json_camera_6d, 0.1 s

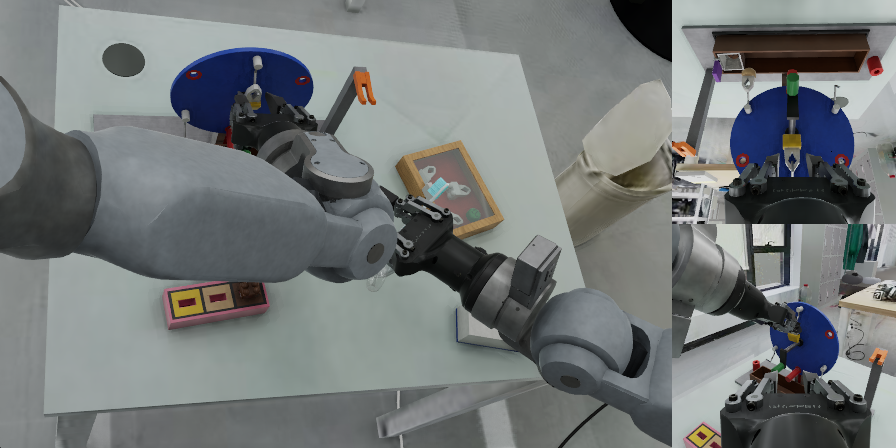R 17 -34 791, -76 -52 38, 64 -57 51, 30. L -98 -150 820, -31 -50 81, -94 2 -35, 33. Camera 880, 31 -42 -86
{"right": {"position": [0.017, -0.034, 0.791], "rotation": [0.047, -0.630, -0.775, 0.643, -0.575, 0.506], "gripper": 0.030}, "left": {"position": [-0.098, -0.150, 0.820], "rotation": [-0.158, 0.863, 0.479, -0.937, 0.023, -0.349], "gripper": 0.033}}

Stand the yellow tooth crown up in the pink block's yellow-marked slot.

{"right": {"position": [0.017, -0.034, 0.791], "rotation": [0.047, -0.632, -0.774, 0.643, -0.573, 0.507], "gripper": 0.030}, "left": {"position": [-0.099, -0.152, 0.824], "rotation": [-0.161, 0.863, 0.479, -0.937, 0.020, -0.350], "gripper": 0.033}}
